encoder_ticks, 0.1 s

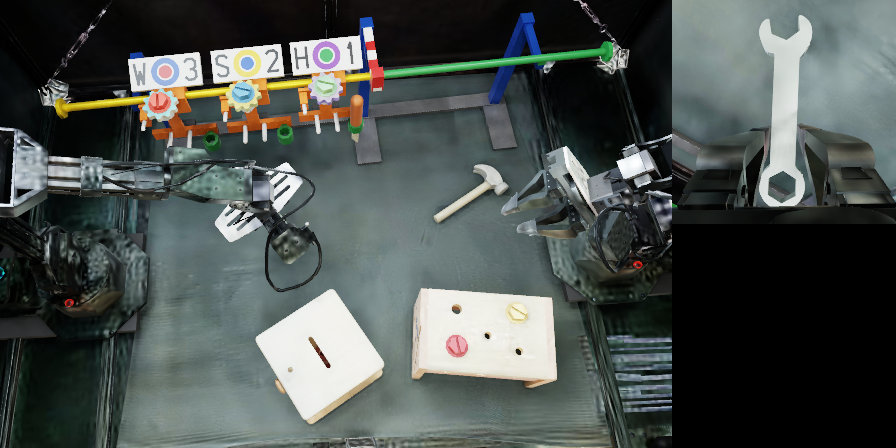R joints 4 -62 52 2 48 -62, -20 -241 260, -8 77 -63, -43 -59 -68, 37. L joints 6 1 27 16 59 51, 92 134 104, 24 -6 -97, -56 80 -19, 21. Camera -309 23 1003, 37 -1 -93, -6 -100 -2
2094,1339,2635,2069,2598,1343,37,2111,2054,2355,2232,2716,2630,21

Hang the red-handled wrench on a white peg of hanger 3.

2094,1339,2635,2069,2599,1343,37,2062,2009,2407,2345,2778,2606,0
